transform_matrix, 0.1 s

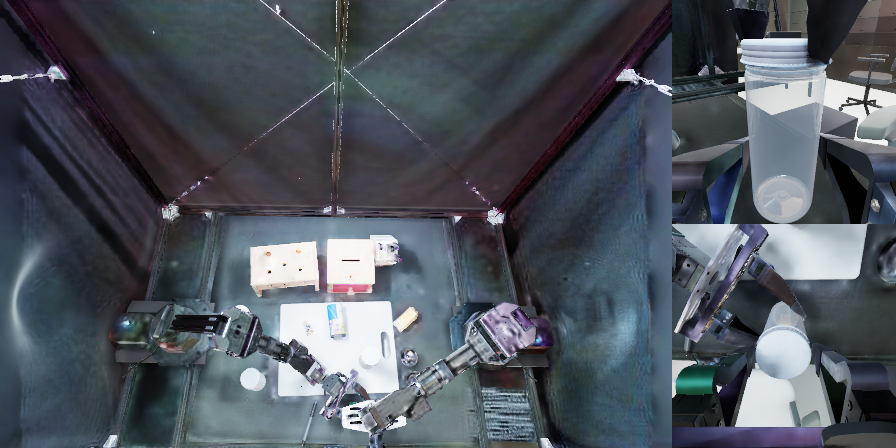R -223 -92 131, 0 1 -100, 3 -100 -1, 52. L -226 -93 55, -61 -79 -5, -79 61 1, 47. Camera -229 18 1237, 45 -2 -89, 1 -100 2
right matrix: 1.000 0.028 0.000 -0.223 0.028 -0.999 0.015 -0.092 0.001 -0.015 -1.000 0.131; gripper: 0.052
left matrix: -0.022 -0.791 -0.611 -0.226 -0.042 0.612 -0.790 -0.093 0.999 0.009 -0.047 0.055; gripper: 0.047

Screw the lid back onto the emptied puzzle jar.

right matrix: 0.961 -0.275 -0.005 -0.224 -0.275 -0.961 0.000 -0.094 -0.005 0.001 -1.000 0.125; gripper: 0.011
left matrix: -0.022 -0.791 -0.611 -0.226 -0.042 0.611 -0.790 -0.093 0.999 0.009 -0.047 0.056; gripper: 0.044
